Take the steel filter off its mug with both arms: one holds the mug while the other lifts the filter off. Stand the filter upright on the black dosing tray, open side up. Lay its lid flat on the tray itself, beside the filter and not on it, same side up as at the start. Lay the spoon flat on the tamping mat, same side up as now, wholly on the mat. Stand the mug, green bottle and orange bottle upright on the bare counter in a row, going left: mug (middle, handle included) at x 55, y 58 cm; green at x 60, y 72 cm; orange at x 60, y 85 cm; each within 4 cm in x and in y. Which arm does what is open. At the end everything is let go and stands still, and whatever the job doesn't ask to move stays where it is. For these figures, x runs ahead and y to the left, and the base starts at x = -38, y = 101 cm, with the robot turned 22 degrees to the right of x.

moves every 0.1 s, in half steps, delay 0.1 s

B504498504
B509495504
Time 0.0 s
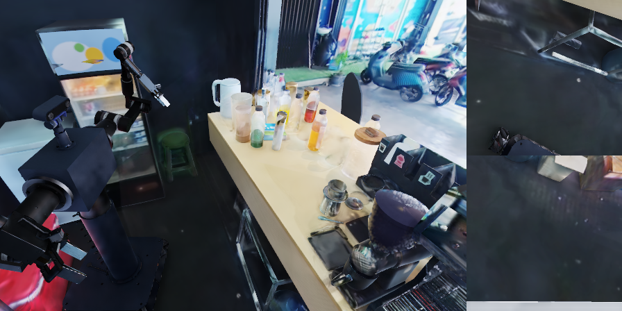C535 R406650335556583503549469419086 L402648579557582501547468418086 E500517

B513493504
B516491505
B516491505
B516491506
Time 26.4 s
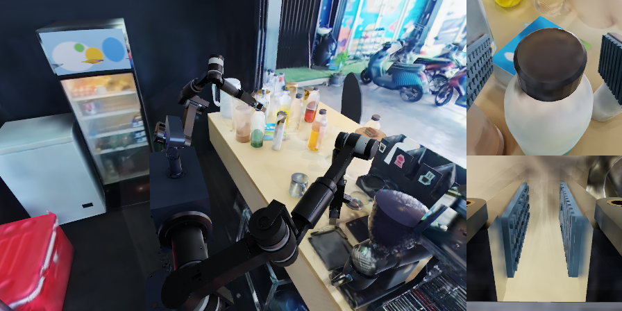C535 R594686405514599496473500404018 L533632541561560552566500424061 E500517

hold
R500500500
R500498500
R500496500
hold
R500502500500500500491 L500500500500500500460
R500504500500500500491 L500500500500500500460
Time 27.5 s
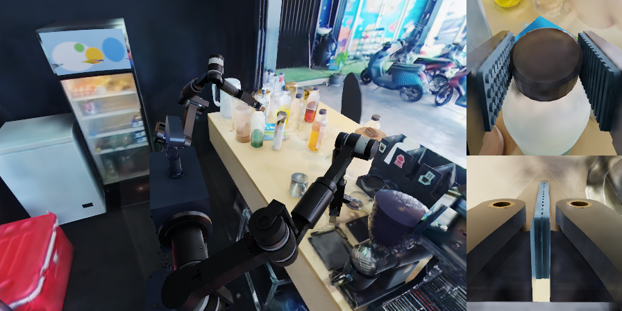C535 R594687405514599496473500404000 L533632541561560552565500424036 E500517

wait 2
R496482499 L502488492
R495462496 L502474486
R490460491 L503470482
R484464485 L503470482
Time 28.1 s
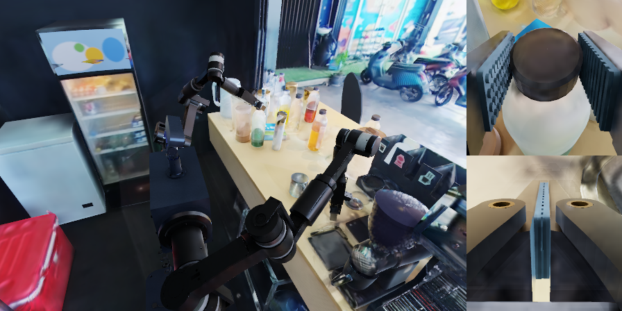C535 R594682404514599496473500404000 L534629540561560552565500424036 E500517

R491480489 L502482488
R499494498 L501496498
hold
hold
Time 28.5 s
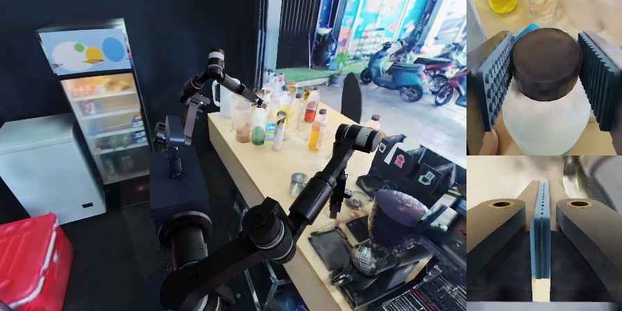C535 R592678403514599496473500404000 L534626538561560552565500424036 E500517

R493496508499500496540 L504498480
R488492519497500491540 L507500462
R483488528496500486540 L523500430500504500490
R479488533496500484525 L538500401500506500490
R473482542495498482511 L555500395502518501490
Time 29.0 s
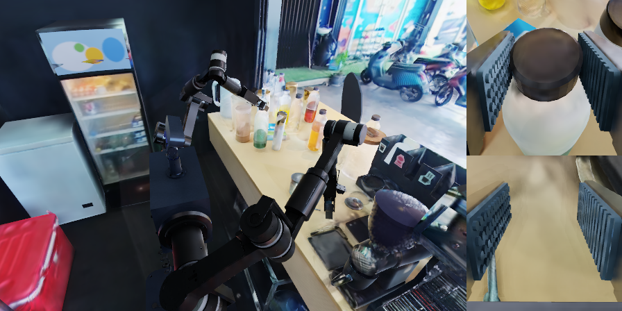C535 R589677407521598494472500404042 L537626527561560551565500424036 E500517

R468478551492500477505 L566502399502528501490
R471482548494500479500 L571502403500528500490
R474486538494498484500 L574502401500530500490
R481488530496500486500 L573502403500530500490
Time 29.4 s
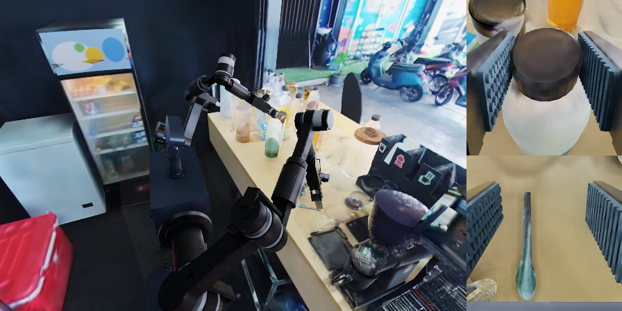C535 R583673416535593489472500404048 L552626505570560539548500413036 E500517

R484490524497500489500 L573502403500528500490
R492494512498500493500 L571502404500528500490
R497498503 L568502406500528500490
L546520439500518500490
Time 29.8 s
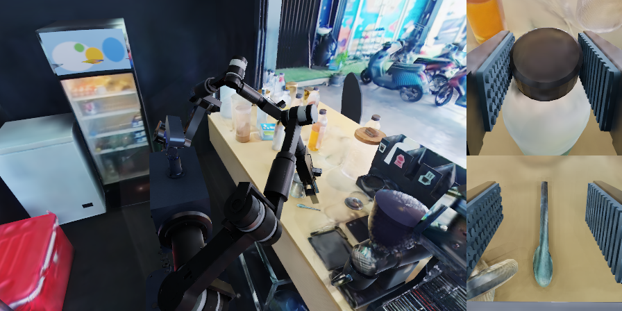C535 R580671420541590488472500404048 L568626484577560522528500404036 E500517

L521536471500508500490
L507530490
L502522499
L502510501
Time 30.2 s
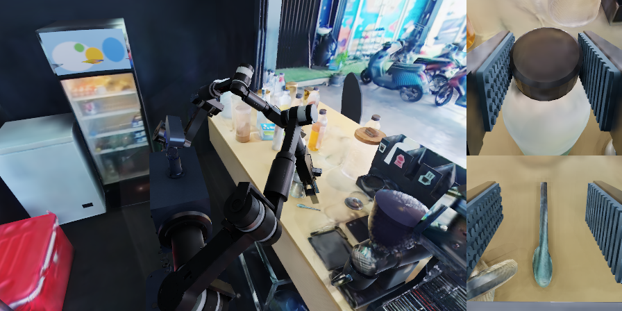C535 R580671420542590487472500404048 L572632478578560517521501402036 E500517

hold
L500500500500498500528
L500500500498498499528
L500500500498500499526
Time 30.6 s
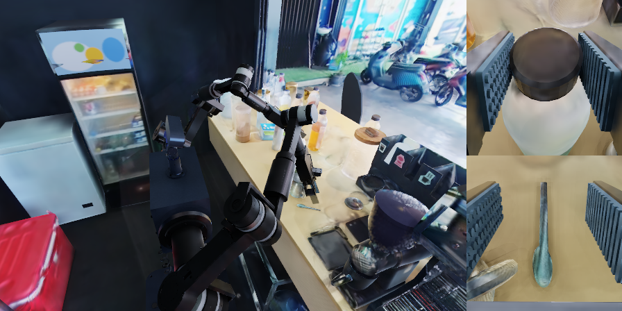C535 R580671420542590488472500404048 L572632478578560518522500402045 E500517

L500500500500500500510
hold
hold
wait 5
R502508501501500504469 L496484501
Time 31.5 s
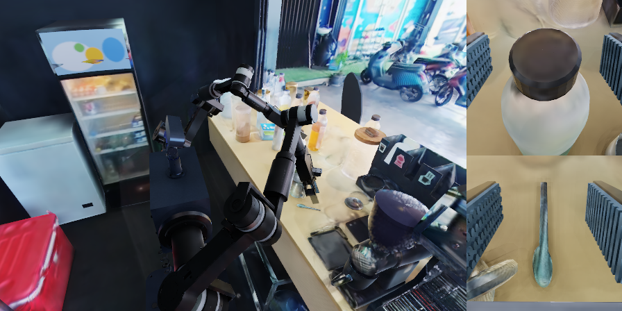C535 R580671420542590488472500404048 L572632478578560518522500402062 E500517

R502516501503498511469 L491468502
R502524501504498516478 L492448514501500496500
R502526499506500516500 L496434528502498494500
R502532499506500521506 L514446563502492488522
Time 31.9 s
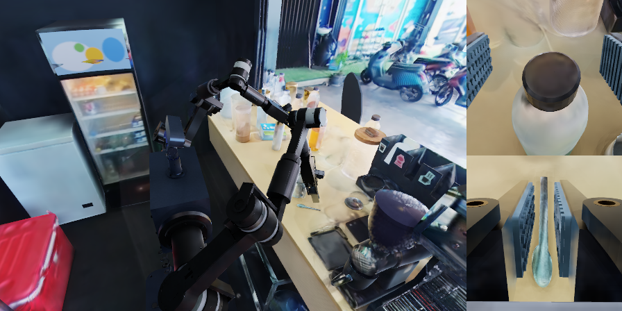C535 R581674420534593490473499404013 L572624480579558518522500402062 E500517

R502540501507498525500 L533464591504490480522
R502536501506498521500 L546482602506490481516
R502528501504500514500 L553494602505490483500
R502524501502500509500 L557506601504492487500
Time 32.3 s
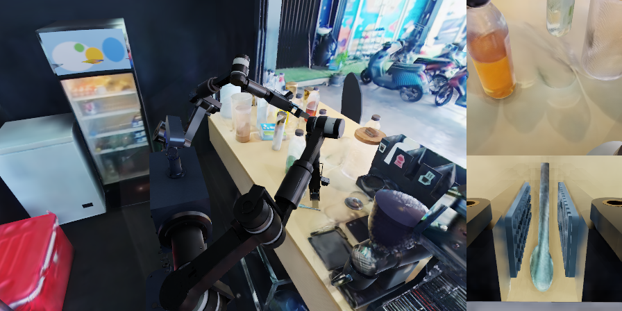C535 R581681420520598495474500404016 L579617499585547526529500404083 E500517

R500520500 L560512598503494489500
R500512500 L560514593503494489500
L556516590503494489500
L541512565502496492500
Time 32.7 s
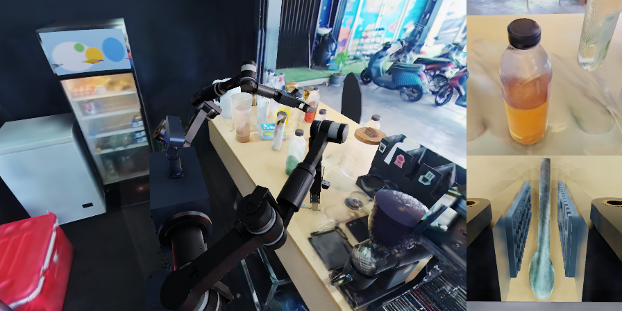C535 R581685420517598495474499403016 L592619519587538531534500406083 E500517

L527508544501496496500
L511504518
L503502505
hold
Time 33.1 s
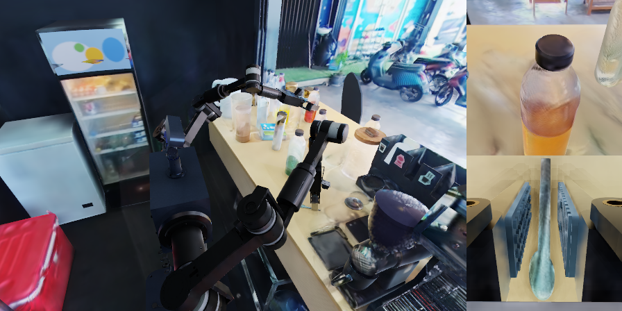C535 R581685420517598495474499403016 L596620527587535533536500407083 E500517

hold
R500502500
R500504500
R500504500
R499504498
